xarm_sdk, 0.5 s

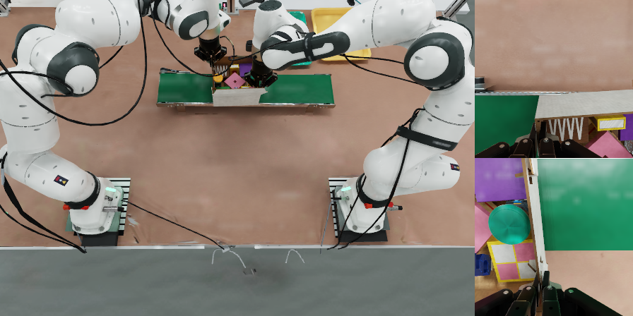R 397 -119 164, -19 1 -98, -1 -100 -1, 6. L 522 74 172, -1 0 -100, 2 -100 0, 6. Camera -224 -12 1124, 33 -2 -95, -1 -100 1
right.set_servo_cartesian([397.2, -119.2, 163.7, -179.4, 11.2, -0.4])
right.set_gripper_position(61)
left.set_servo_cartesian([521.9, 73.9, 172.0, 179.8, 0.5, 1.0])
left.set_gripper_position(59)

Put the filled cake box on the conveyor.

right.set_servo_cartesian([402.0, -115.1, 154.7, -180.0, 10.0, 0.0])
right.set_gripper_position(0)
left.set_servo_cartesian([536.4, 70.3, 154.7, 180.0, 0.1, -0.5])
left.set_gripper_position(0)
